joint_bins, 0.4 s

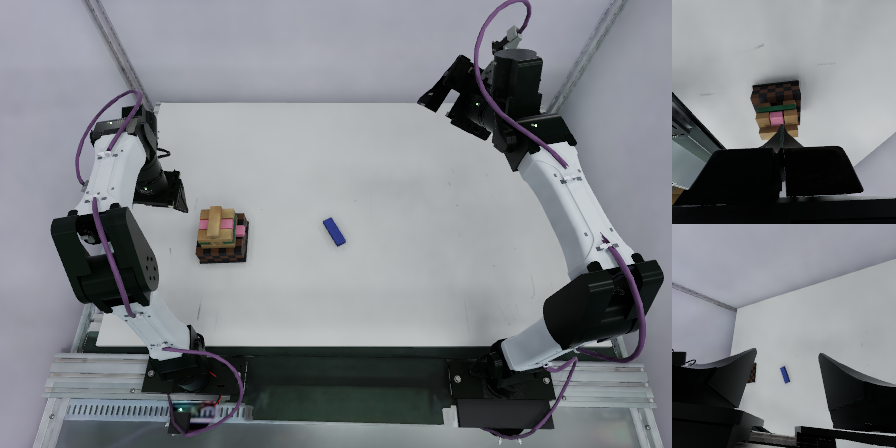R joints 12 88 91 -29 -6 34, 444 -175 327, 84 29 -46, 0 -85 -53, 92. L joints 13 99 85 -72 -7 -77, 319 364 144, 2 13 -99, 100 0 2, 0. Camera -157 15 945, 49 1 -87, 2 -100 -1

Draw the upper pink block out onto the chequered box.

128 128 128 128 128 128 255 128 128 128 129 127 128 0
